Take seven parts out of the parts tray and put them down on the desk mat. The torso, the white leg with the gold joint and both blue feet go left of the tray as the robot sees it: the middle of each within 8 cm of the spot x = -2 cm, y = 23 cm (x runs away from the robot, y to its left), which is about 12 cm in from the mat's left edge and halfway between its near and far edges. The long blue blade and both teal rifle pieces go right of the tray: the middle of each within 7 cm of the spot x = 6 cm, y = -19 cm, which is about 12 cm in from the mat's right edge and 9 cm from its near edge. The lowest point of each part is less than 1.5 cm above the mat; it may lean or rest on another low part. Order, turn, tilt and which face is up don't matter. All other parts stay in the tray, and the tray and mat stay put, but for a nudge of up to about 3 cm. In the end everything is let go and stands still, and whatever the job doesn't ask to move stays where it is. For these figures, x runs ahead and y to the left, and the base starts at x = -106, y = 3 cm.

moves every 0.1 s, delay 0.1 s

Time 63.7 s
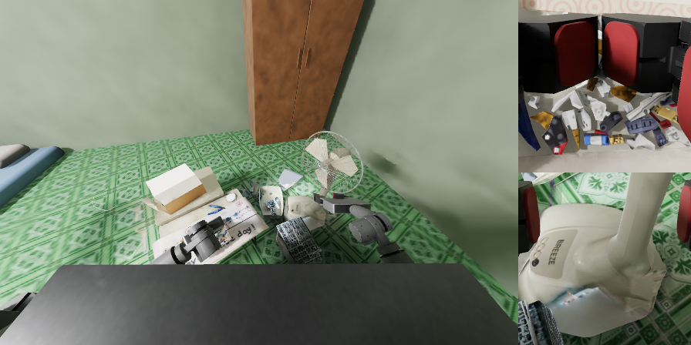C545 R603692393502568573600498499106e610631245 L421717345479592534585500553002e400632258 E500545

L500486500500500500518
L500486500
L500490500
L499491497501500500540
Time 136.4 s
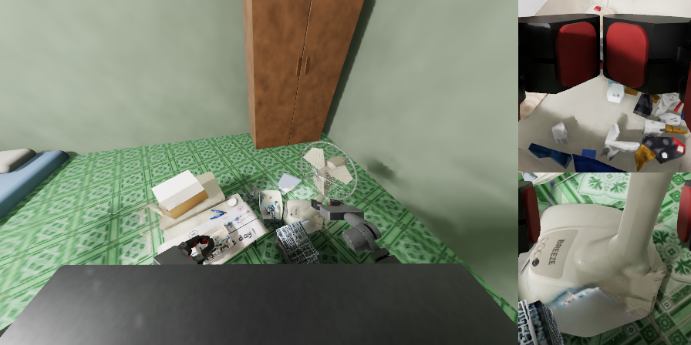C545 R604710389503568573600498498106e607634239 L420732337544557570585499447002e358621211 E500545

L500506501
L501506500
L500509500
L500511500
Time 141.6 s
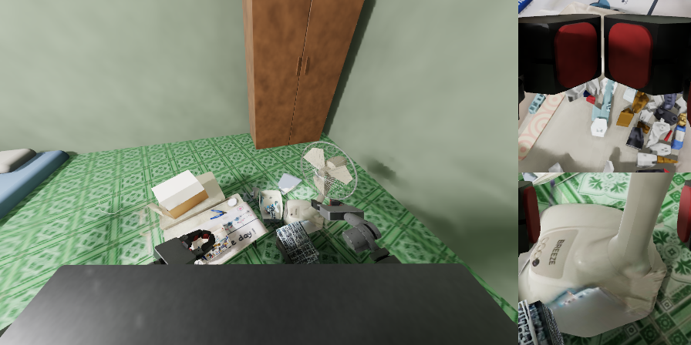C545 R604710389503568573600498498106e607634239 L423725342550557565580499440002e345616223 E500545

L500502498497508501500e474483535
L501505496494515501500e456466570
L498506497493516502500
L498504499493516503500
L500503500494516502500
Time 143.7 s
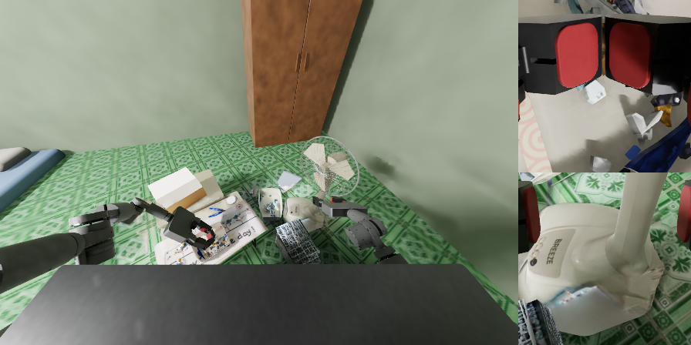C545 R611704387503568573600498498106e615636238 L432734334562577489513475404002e380602298 E500545

L500504500
L497502500
L493501500
L492501500
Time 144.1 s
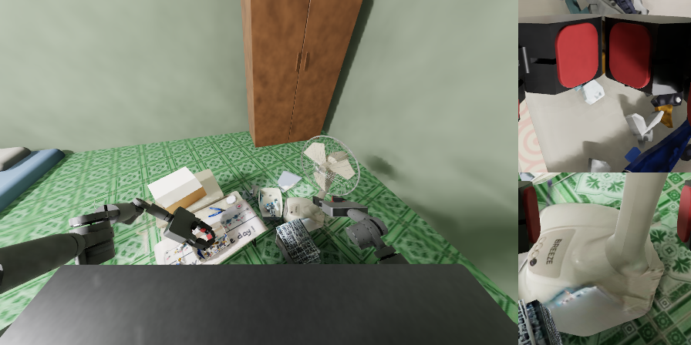C545 R611703387503568573600498498106e616637238 L432734333563577488513475404002e380602298 E500545

Re501505501 L492502499
Re501501500 L493501499
L493501500
L497498500
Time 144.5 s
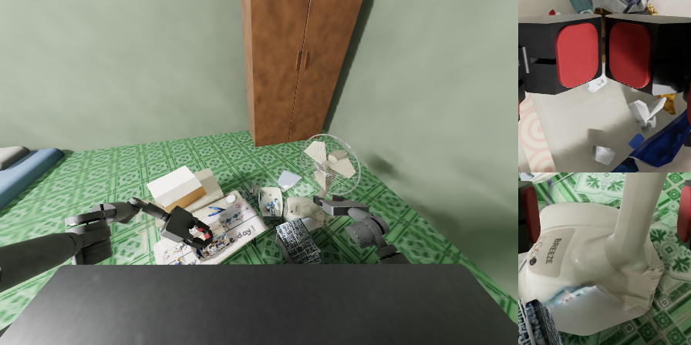C544 R607698390503568573600498498106e613633241 L426729336562577488513475404002e375598300 E500545

L500495500
L501491499
L501488500
Re497483497 L501488500e498484498
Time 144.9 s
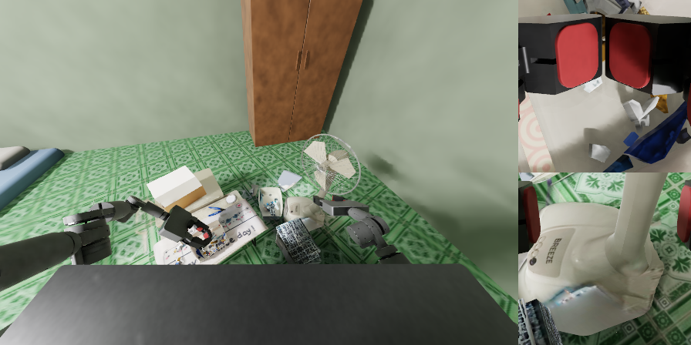C545 R607698390503568573600498498106e613633241 L425726336563577488513474404002e374596300 E500545

R501498500 L500486499
R500498500 L499485499
L497486500e502486502
Re497479498 L496485501e513481504
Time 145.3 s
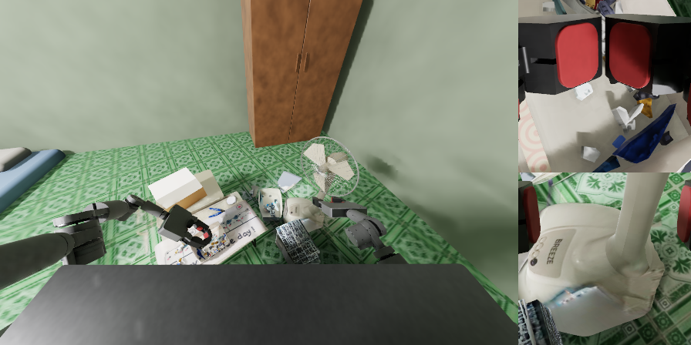C545 R610705388503568573600498498106e615636238 L429727333563576487512474404002e373599296 E500545

Re497479498 L496492498e535486512
R500497500e496475499 L498495502504493498500e539491509
R500497501 L495497512506490497500e548484520
R500499500 L490503508507489499500e569476539
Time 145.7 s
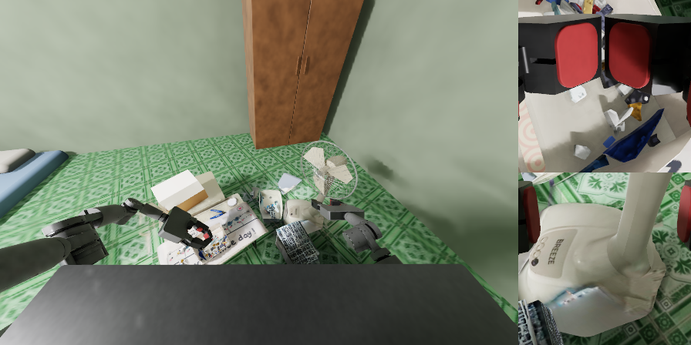C545 R604709389503568573600498498106e607634239 L422728335565575491515475404002e365599296 E500545

L502497502508486497500e562475537
L507493494508483495500e541479523
L508491498508483495500e520488511
L503493505508484496500
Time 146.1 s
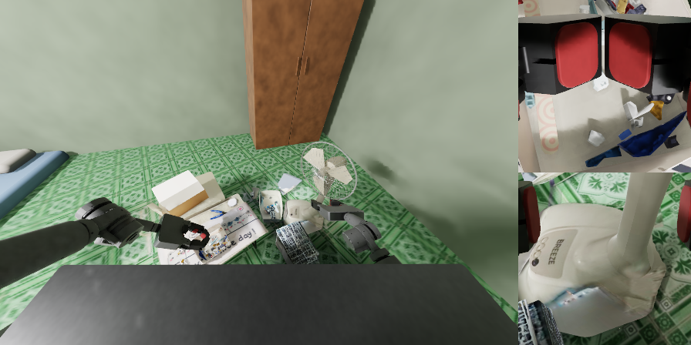C545 R604710389503568573600498498106e607634239 L418730337567574512534485407002e381594305 E500545

L500495507508484496500
L498496507508484497500
L498496506508484497500
L499496506508483497500
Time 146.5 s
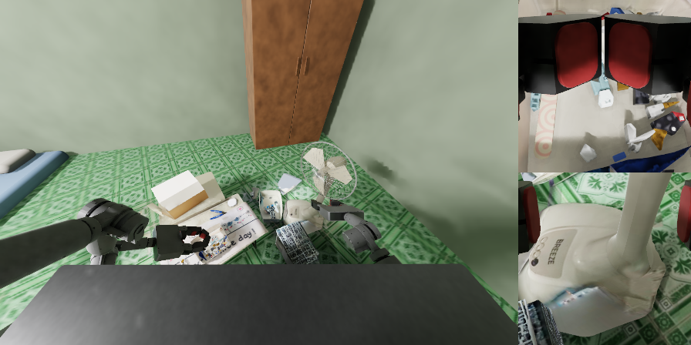C545 R604710389503568573600498498106e607634239 L418727340565567536554493416002e382595304 E500545

L499496505508483498500
L498496505507484498500
L498497503504491499500
hold
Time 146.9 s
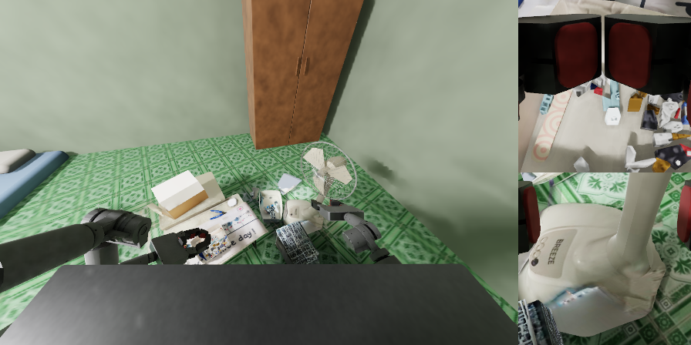C545 R604710389503568573600498498106e607634239 L418726341556560557571499430002e382600300 E500545

hold
hold
hold
L503504498497507500500
L505508495494514500500
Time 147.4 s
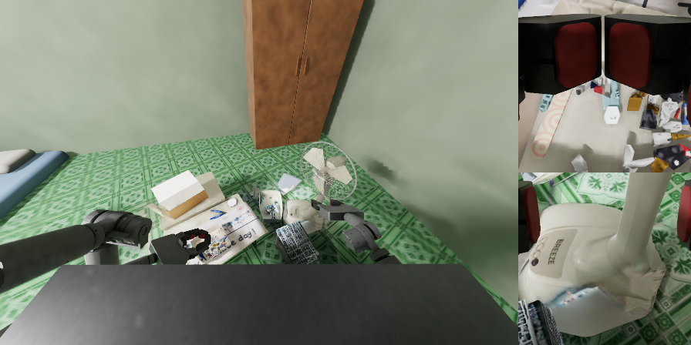C545 R604711389503568573600498498106e607634239 L419726341557560556571499429002e382600300 E500545

L506509494492517501500
L507510493492517501500
L507509494492517501500
L506509493492517501500
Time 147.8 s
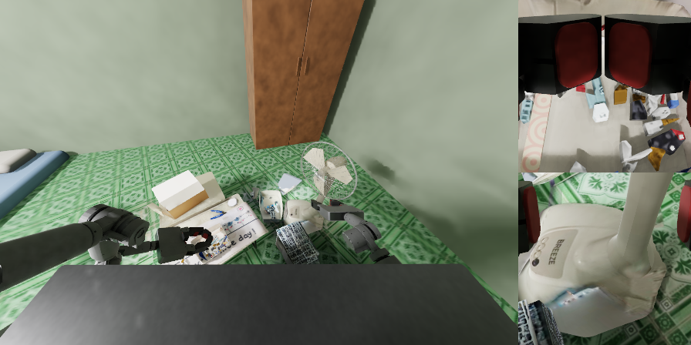C545 R604711389503568573600498498106e607634239 L422729340568565535552491415002e381598302 E500545

L506510492492517502500
L507509494493516502500
L505510492492516502500
L506510493492516502500
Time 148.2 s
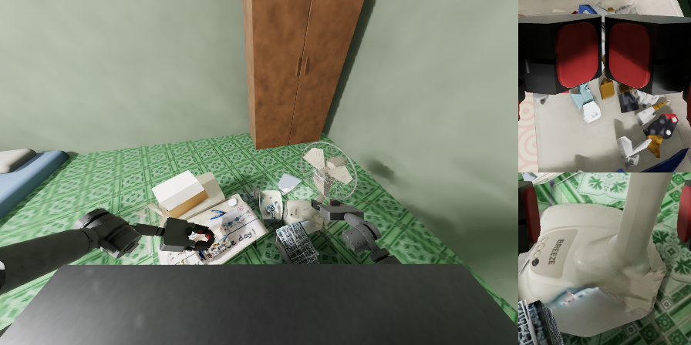C545 R604711389503568573600498498106e607635239 L425733339572569510531482406002e377602299 E500545

L503514489494510502500
L499516495498502500500
L499514499
Re501508501 L500510500e501509500
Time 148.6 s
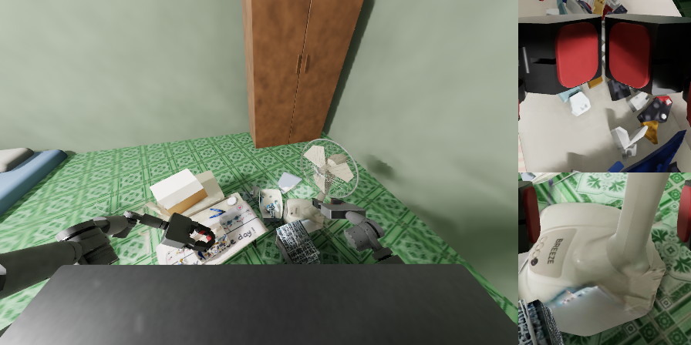C545 R600701388503568573600498498106e605630238 L423729334570571498521477405002e364601292 E500545

L500510500
L500508500
Re501508501 L500506500e500507501
L500506500
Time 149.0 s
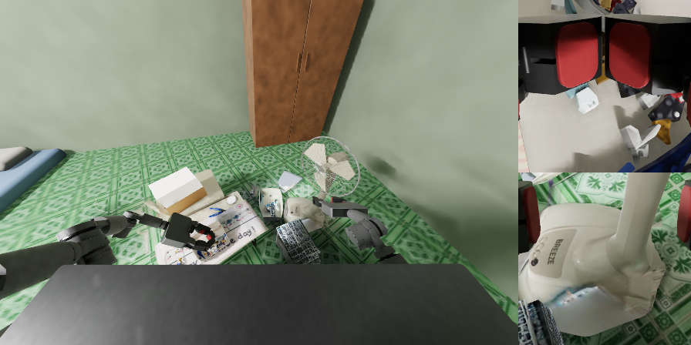C545 R611704387503568573600498498106e615637238 L433735334571571499521477405002e374607291 E500545

L497502500
L493501500
L492501500
Re501507501 L493501500
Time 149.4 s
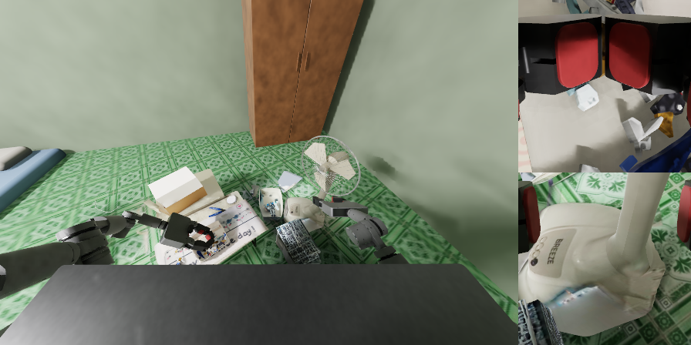C545 R611703387503568573600498498106e615637238 L431735334571571499521477405002e374607291 E500545

L493502499
L492500499
L496498500
L501495501
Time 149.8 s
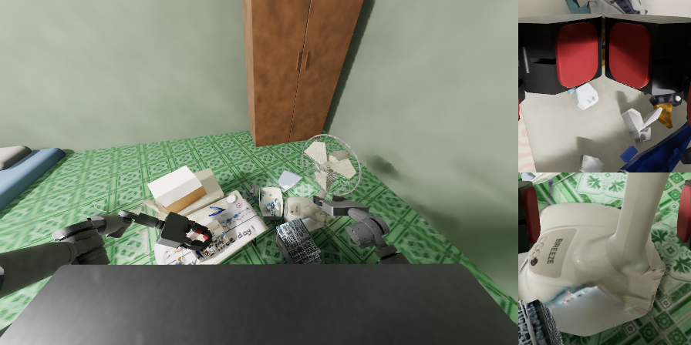C544 R607698390503568573600498498106e613633241 L426730336571571498521477405002e369603293 E500545

L502491500
L501488499
Re499494500 L500486500e501490503
L500487499
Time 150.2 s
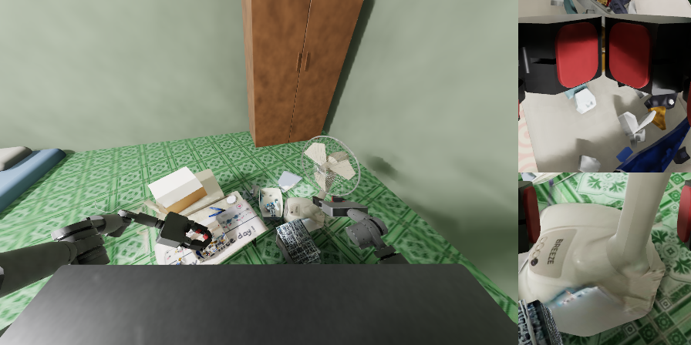C545 R610703387503568573600498498106e615636238 L428731334571571498521477405002e372605291 E500545

R500498500e498484499 L498485498e499484500
L499485500e495488498
R500498500 L497485498
L499492499
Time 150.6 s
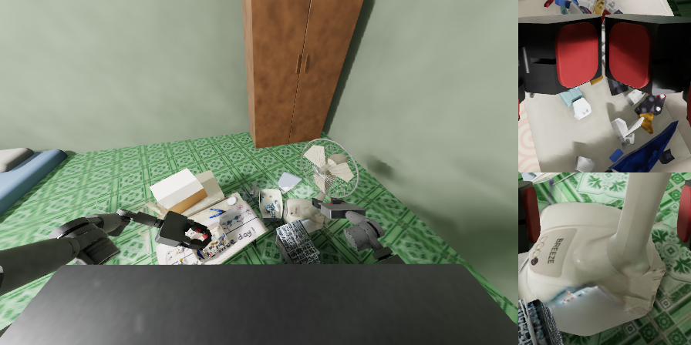C545 R609704386503568573600498499106e613632237 L426726333571571498521477405002e371599291 E500545

Re497478499 L500495504504494500500e492498481
Re497478499 L493497515506490499500e509495492
R500498500e497484499 L502498505506490499500e535496507
R500497500 L503497509508485498500e541495514
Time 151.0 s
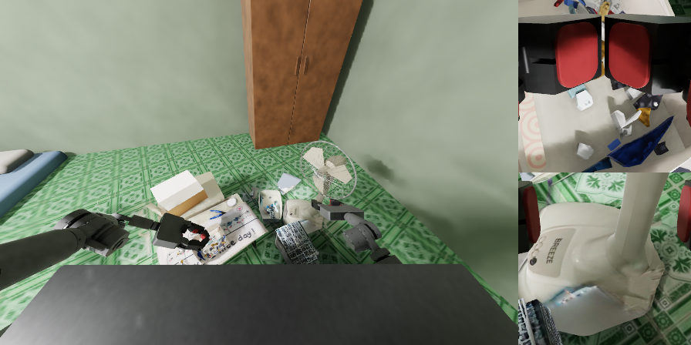C545 R604710389503568573600498498106e607634239 L419729336571570506528480406002e370598298 E500545

L501494509508483498500
L498494508508483498500
L497494509508483499500
L499494507508483499500
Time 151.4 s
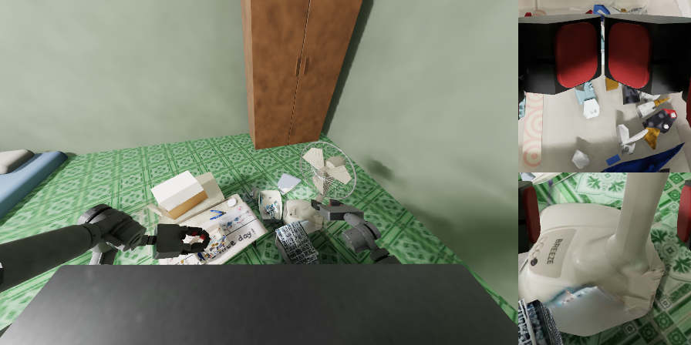C545 R604711389503568573600498498106e607634239 L418729338568567530549490413002e381598302 E500545

L500493507508483499500
L498494507507483499500
L498494506507483499500
L498497504504490500500
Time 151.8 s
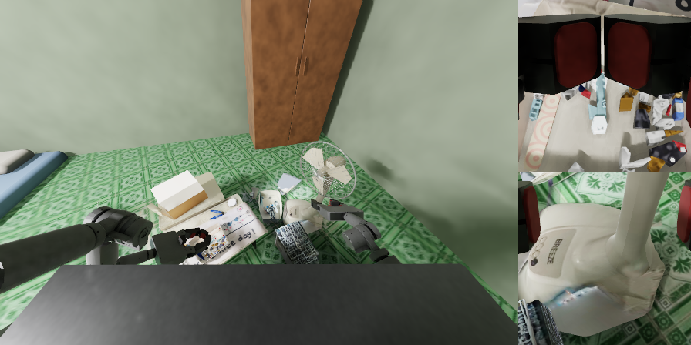C545 R604711389503568573600498498106e607634239 L418726341559561553568498427002e384600301 E500545

hold
hold
hold
hold
